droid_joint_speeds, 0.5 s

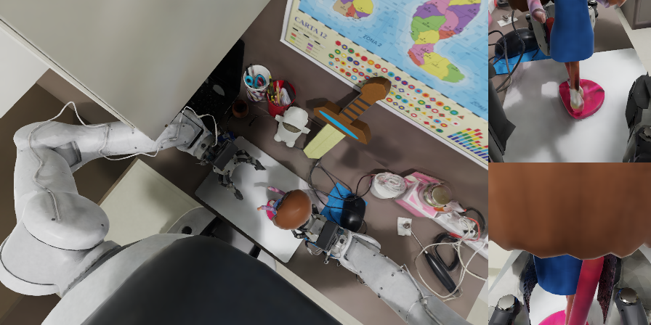R joints 5 -49 -59 -93 -43 -17 -71, 282 -52 141, -10 99 14, 100 10 0, 44. L joints 66 -35 -40 -102 74 -45 37, 284 61 164, -4 -100 -1, -99 4 -12, 86. Camera 202 30 856, 16 12 -98, 59 -81 0

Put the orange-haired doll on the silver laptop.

[-0.01, 0.00, 0.00, 0.01, 0.00, 0.00, -0.01, 0.31, 0.00, 0.00, 0.00, 0.00, 0.00, 0.00, 0.00, 0.28]
